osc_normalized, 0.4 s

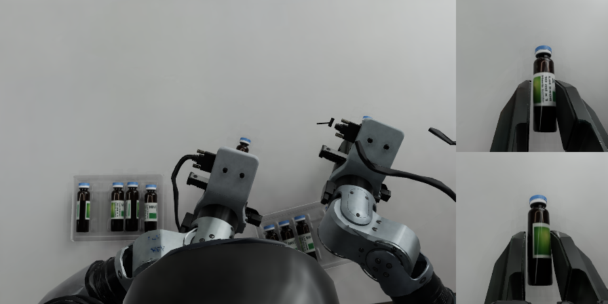R 238 -182 39, 67 -34 -66, -47 -88 -2, 18. L 220 -10 42, 70 -29 -66, -40 -92 -1, 18. Camera 118 11 723, 18 -1 -98, -8 -100 0

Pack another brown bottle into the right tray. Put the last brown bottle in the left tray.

[-0.053, 0.017, 0.020, 0.021, -0.002, 0.081, 0.91, -0.032, 0.153, 0.005, -0.001, -0.018, 0.035, 0.92]
